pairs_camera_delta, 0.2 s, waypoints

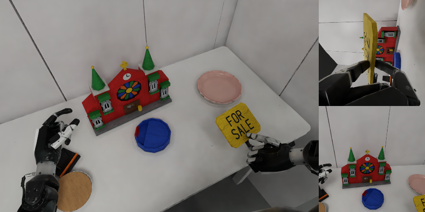R 292 103 762, -76 -61 24, -14 51 85, 6, tips -6 136 173, -4 163 173, -9 118 108, -35 125 113, -59 129 105. L -261 30 673, 74 -66 12, -62 -62 48, 35, tips 8 120 181, 8 178 179, 12 122 112, 39 125 116, 64 129 106. Camera 789, 0 -60 -80

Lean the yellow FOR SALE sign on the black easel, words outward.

R: position x=-34 y=-20 z=-9 rotation rx=+5.4 ry=-5.2 rz=+0.1 grip=-6 thumb thumb_x=+0 thumb_y=+0 thumb_z=+0 index index_x=+0 index_y=+0 index_z=+0 | L: position x=+23 y=+25 z=+18 rotation rx=+1.0 ry=+5.0 rz=-5.6 grip=-2
